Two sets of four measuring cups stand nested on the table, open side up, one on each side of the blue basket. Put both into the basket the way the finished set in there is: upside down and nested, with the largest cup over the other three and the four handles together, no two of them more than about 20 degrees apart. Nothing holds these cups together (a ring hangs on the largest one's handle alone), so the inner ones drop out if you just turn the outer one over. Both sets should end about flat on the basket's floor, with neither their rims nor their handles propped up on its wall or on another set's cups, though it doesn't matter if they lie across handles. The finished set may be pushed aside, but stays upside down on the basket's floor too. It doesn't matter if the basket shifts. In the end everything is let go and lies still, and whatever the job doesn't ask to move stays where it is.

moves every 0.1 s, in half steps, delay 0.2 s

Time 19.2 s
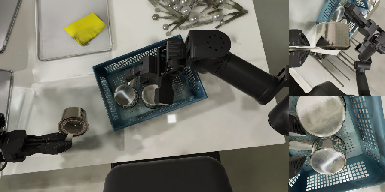C576 R472706308449586500414449503044e579652270 L428680253595529508524444421008e378626172

R529432508 L551486548537500510494
R531432509 L551488550538500512494
R532434511 L551490548536500512494
R534434512 L551490548536502512494
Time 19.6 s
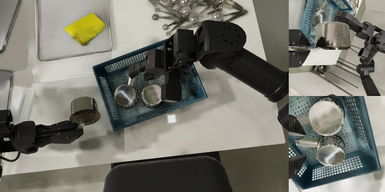C576 R477694308449586500414449503044e585649270 L438677262593534517528469409008e380630172

R536436512499504504508 L553492548536502514494
R536436512496508507508 L553492548536502514494e503528523
R542440515495510505514 L553494546536504514494e502528527
R542442513495510505510e531488488 L552494550536504514494
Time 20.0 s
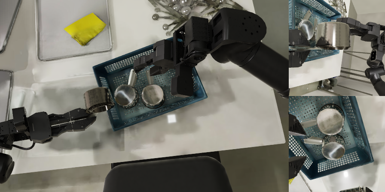C576 R482683309448585500415448504046e589645271 L446677271589537526530493405008e380633175

R546444516494510507515e531488488 L552496550535504518494
R546446516494510507511 L553498548535504518494
R551450519495510505515 L553498546533506517494
R551452519494510507511 L553500546533506519494
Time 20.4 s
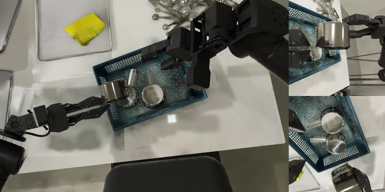C576 R491670311443582499419443513063e596642269 L457677283584541535527524407008e379638182

R554456524494510507515 L553500548532506521494
R554458524495510505510 L553502546530506521494
R556462526495510505514 L553504548530506521494
R556464525493510505510 L553504548530506521494
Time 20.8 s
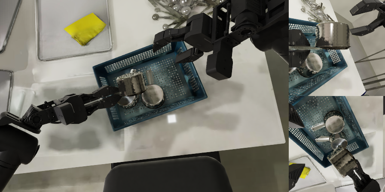C576 R500660314439579499423440520079e603638267 L467679293579545542518548414007e378641192

R556470525492512507515 L553506548530508521494
R552472526494510507511 L553508546530508523494
R548478525495510505515 L551514546527508524494
R546478522493510505511e525476487 L551514546525508524494
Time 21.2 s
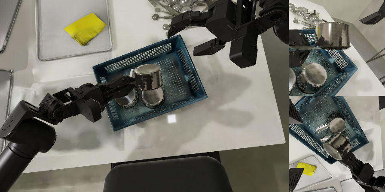C576 R510653319435576499427438529094e609634264 L476682302572549549504567426007e382648202

R543482520492510507507 L549520546525508524494
R540484521494510507500 L548526543525508524494
R537486518494510507500 L543538538525510526494
R535486518493512505500 L537544535523510527494
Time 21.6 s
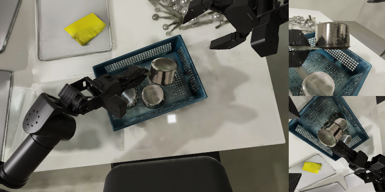C576 R518650322431573499432436536107e613630262 L486687312565552555487579440007e389656212

R522492511495508503500 L522528519513506515494
R516492510497506503500 L516526512512506513494
R516494510497506505500 L511534515514508519494
R518492510497506503500 L516536510513508517494
